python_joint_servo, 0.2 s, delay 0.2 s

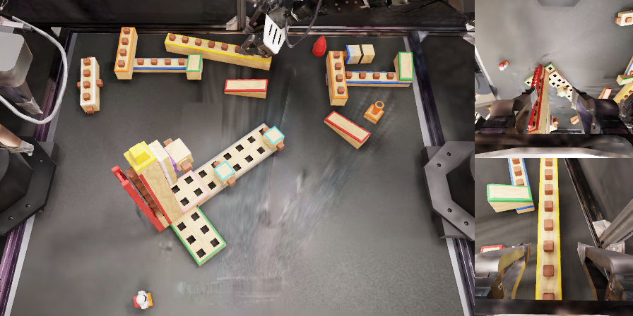R joints -44 28 8 63 24 -83, 342 -7 61, 16 70 -69, 97 -23 0, 54. L joints -10 -46 31 4 85 -13, -12 285 284, 0 -31 -95, 100 1 -1, 49. Camera -254 2 729, 41 0 -91, 1 -100 0
right.servo_j([-0.773, 0.496, 0.148, 1.100, 0.418, -1.456])
right.gripper.move(0.054)
left.servo_j([-0.175, -0.796, 0.549, 0.073, 1.491, -0.222])
left.gripper.move(0.049)

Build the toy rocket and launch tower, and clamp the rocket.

right.servo_j([-0.744, 0.593, 0.077, 1.107, 0.403, -1.444])
